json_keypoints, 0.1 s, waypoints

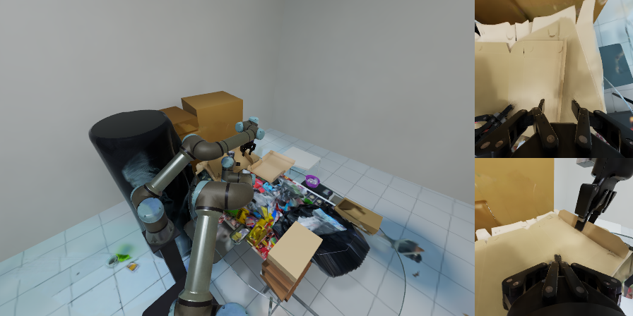R 676 416 84, 62 48 -62, 60 -80 0, 0. L 823 410 107, -14 6 -99, 95 -27 -15, 62. Camera -87 -413 933, 57 59 -57, 72 -70 0
{"right": {"points": [601.5, 358.5, 158.8, 670.2, 423.7, 84.4, 682.5, 407.4, 84.3]}, "left": {"points": [840.6, 402.7, 225.9, 862.5, 399.1, 101.0, 784.5, 421.4, 113.7]}}

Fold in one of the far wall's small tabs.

{"right": {"points": [601.0, 357.8, 154.2, 669.0, 422.3, 78.6, 681.2, 406.4, 78.6]}, "left": {"points": [842.9, 421.3, 221.5, 870.2, 417.8, 96.4, 783.7, 439.6, 109.3]}}
